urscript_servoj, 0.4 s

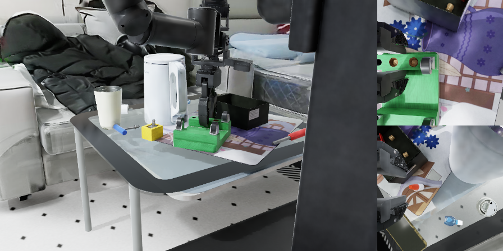R joints -78 -24 93 -73 -46 72 31, 498 -174 118, 0 0 -100, 87 -50 0, 37. L joints -45 17 -88 -92 -45 25 -80, 315 -25 40, 0 1 -100, -60 80 1, 30. Camera -527 573 387, 80 -50 -33, -53 -85 0
servoj([-1.3558, -0.4275, 1.6309, -1.2702, -0.7986, 1.2567, 0.5412]) # right
rq_move(141) # right
servoj([-0.7832, 0.2993, -1.5371, -1.6080, -0.7778, 0.4413, -1.3982]) # left
rq_move(162) # left

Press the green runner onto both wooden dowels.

rq_move(139) # right
servoj([-0.7840, 0.2996, -1.5379, -1.6154, -0.7795, 0.4500, -1.4044]) # left
rq_move(255) # left
